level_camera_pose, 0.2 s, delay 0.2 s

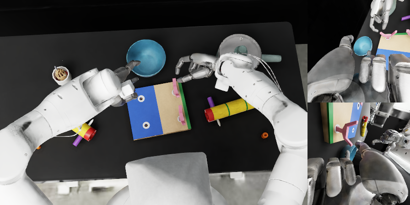R 89 1195 426, -75 52 -41, 9 -53 -84, 31, tips -55 -71 199, -51 -110 197, -30 -76 98, -10 -80 92, 9 -86 81. L -54 1078 396, 76 32 57, -11 92 -37, 70, tips -54 58 196, -55 138 197, -25 80 97, -5 82 91, 13 87 82. Camera 1283, 0 96 26, 100 0 0
R522799357425552459509447416031t500500500i500500500m500500500r500500500l500500500 L486770349576532557489592463070t500500500i500500500m500500500r500500500l500500500

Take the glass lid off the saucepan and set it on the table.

R524797358426554460509448415034 L486770349576532557489592463072t500501500
